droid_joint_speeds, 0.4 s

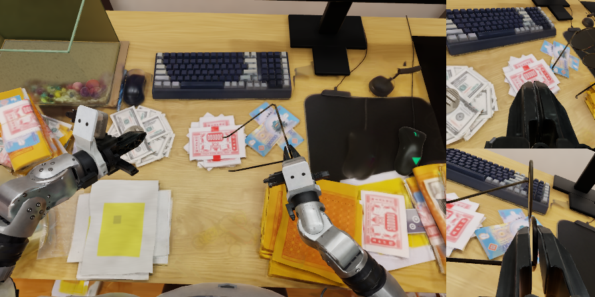R joints -12 -48 20 -41 43 36 -34, 318 -131 127, 96 17 -24, 23 -93 30, 6. L joints -13 94 7 -17 -111 40 -4, 309 166 199, 69 -56 -46, -47 -83 30, 0. Camera 80 0 701, 38 1 -92, 4 -100 0

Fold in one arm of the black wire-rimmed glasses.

[0.02, 0.08, 0.11, 0.19, -0.30, -0.34, 0.10, 1.00, -0.57, -0.43, -0.37, -0.03, -0.03, 0.14, 0.46, 1.00]
